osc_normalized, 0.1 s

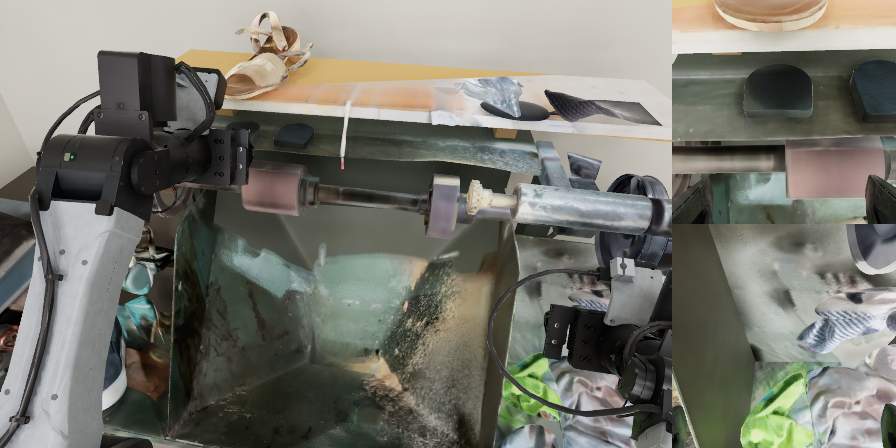R 273 -270 312, 83 2 -56, 2 -100 -1, 98. L 332 246 487, 91 1 -41, 1 -100 1, 78. Camera -155 -6 776, 77 14 -62, 19 -98 1

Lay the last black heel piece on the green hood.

[0.000, 0.000, 0.000, 0.000, 0.000, 0.000, -1.00, -0.004, -0.003, 0.003, 0.000, 0.000, 0.000, -0.60]
